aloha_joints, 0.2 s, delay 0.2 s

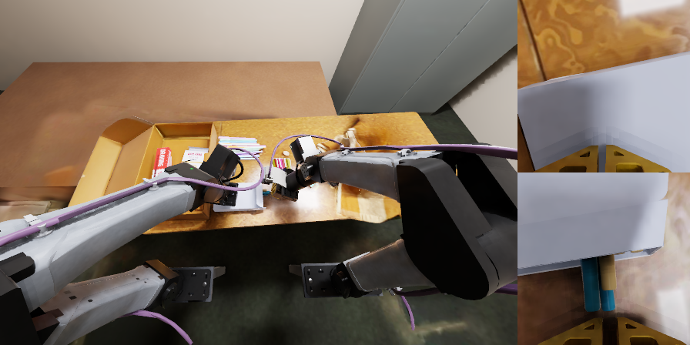R joints 17 100 46 -24 -32 -62, 264 -62 14, 2 55 -83, 99 -12 -6, 3. L joints -31 84 42 -33 -5 -20, 246 99 41, 27 -6 -96, -18 -98 1, 0. Camera 53 2 565, 46 -2 -89, -3 -100 1
[-0.537, 1.470, 0.741, -0.573, -0.086, -0.353, 0.00, 0.292, 1.737, 0.795, -0.420, -0.551, -1.084, 0.04]

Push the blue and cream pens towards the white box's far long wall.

[-0.535, 1.486, 0.717, -0.571, -0.084, -0.352, 0.00, 0.348, 1.759, 0.812, -0.411, -0.548, -1.075, 0.07]
